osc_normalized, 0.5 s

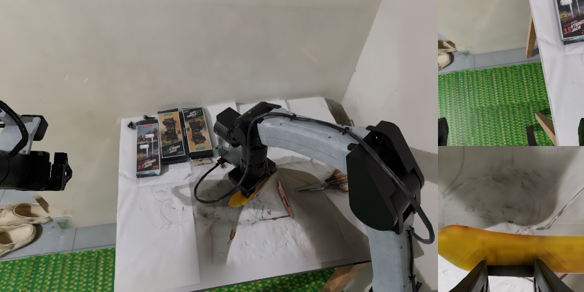R 302 -75 69, -4 -2 -100, 64 -77 -1, 35. L 277 356 246, 50 0 -87, -8 -100 -4, 97. Camera -75 41 742, 61 -6 -79, -9 -100 0

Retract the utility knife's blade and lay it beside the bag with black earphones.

[0.299, -0.327, 0.008, 0.011, -0.003, 0.351, 1.00, 0.000, 0.000, 0.000, 0.000, 0.000, 0.000, -1.00]
